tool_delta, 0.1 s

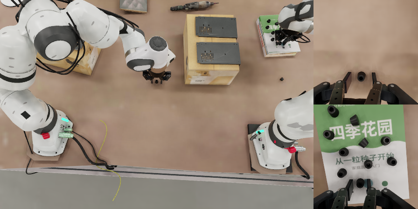R 671 1139 745, 0 100 -1, 100 0 -3, 32. L 12 1191 542, 0 100 0, 100 0 -4, 45. Camera 1205, 1 94 33, 100 -1 0

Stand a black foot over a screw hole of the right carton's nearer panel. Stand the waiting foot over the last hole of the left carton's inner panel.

R502501498500500499501 L500499498500500500499
